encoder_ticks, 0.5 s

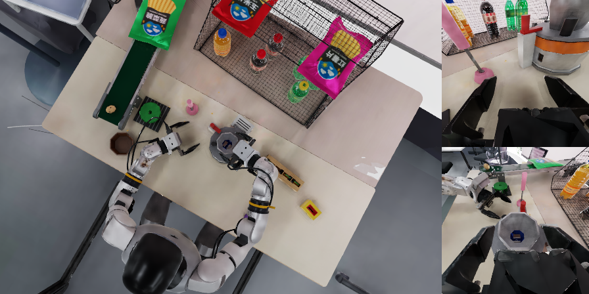R joints -59 -28 21 33 11 21 71, 381 -14 125, 16 84 -52, 98 -18 0, 82. L joints -13 23 -1 8 -9 9 -34, 360 125 32, 79 -54 -29, -58 -81 -8, 82. Camera 263 -42 1268, 8 4 -100, 47 -88 0
1372,1735,2287,2426,2177,2285,2857,82,1900,2309,2035,2137,1942,2153,1662,82

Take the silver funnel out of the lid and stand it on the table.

1364,1766,2301,2461,2165,2265,2840,82,1900,2309,2035,2137,1942,2153,1662,82
